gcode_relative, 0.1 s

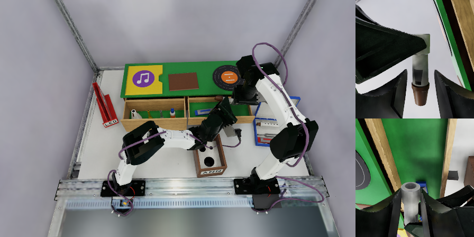R 334 -213 210, 20 -9 -98, -97 11 -21, 27. L 327 -165 217, 78 -62 -7, 19 35 -92, 42. Camera -178 35 956, 50 1 -87, -1 -100 -2

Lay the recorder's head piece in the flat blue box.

T1 G91 G1 X-2.4 Y-0.9 Z1.0 A0.0 B0.2 C1.5 S0.0
T2 G91 G1 X-0.1 Y5.6 Z-0.7 A-0.2 B0.4 C1.6 S42.0
